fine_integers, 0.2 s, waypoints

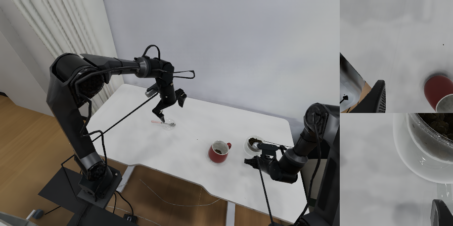R 329 -269 60, 61 7 -79, 13 -99 1, 13. L 319 150 267, 13 -13 -98, 86 -48 18, 100. Camera -136 10 756, 66 22 -72, 31 -95 0
32907,-26892,6049,-29328,-1985,-10112,1338,31894,15022,26730,25552,14943,652,9980

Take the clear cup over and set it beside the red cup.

33166,-27285,5132,-29317,-1562,-10254,0,31879,14990,26731,25551,14945,652,9980
